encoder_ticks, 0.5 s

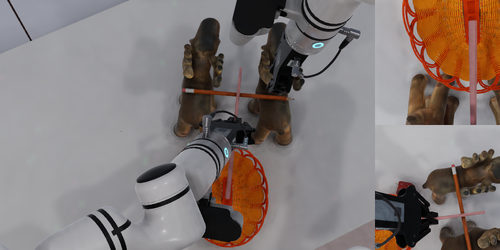R joints 55 86 -95 -80 -116 -108 169, 382 -201 219, 7 11 -99, 77 -64 -1, 24. L joints -73 -104 153 78 137 39 -65, 370 -134 128, 34 -52 -78, 62 75 -23, 5. Camera 141 74 1002, 29 -15 -95, -46 -89 0
2669,3025,965,1139,724,821,3969,24,1221,861,3788,2932,3612,2493,1310,5

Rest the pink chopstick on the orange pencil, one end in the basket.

2669,3025,965,1139,724,821,3969,24,1263,834,3794,2933,3701,2489,1275,0
